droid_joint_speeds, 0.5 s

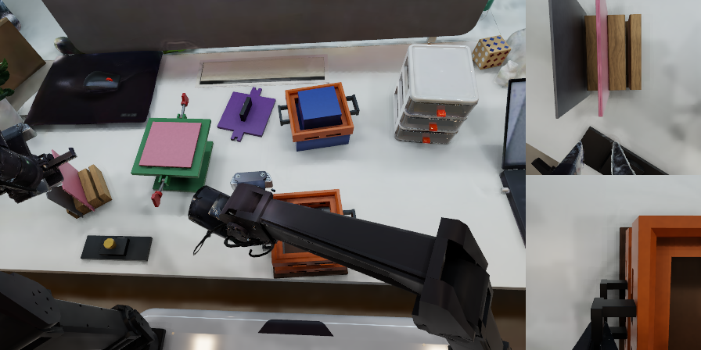R joints 67 119 104 -65 19 61, 220 79 96, 34 2 -94, 9 -100 1, 6. L joints 35 84 81 -64 1 2, 274 500 178, 28 19 -94, 55 -83 0, 15. Camera -11 -9 742, 48 12 -87, 6 -99 -11

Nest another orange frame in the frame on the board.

[-0.01, 0.00, -0.18, 0.20, -0.01, -0.01, 1.00, 0.00, 0.00, 0.00, 0.00, 0.00, 0.00, 0.83]
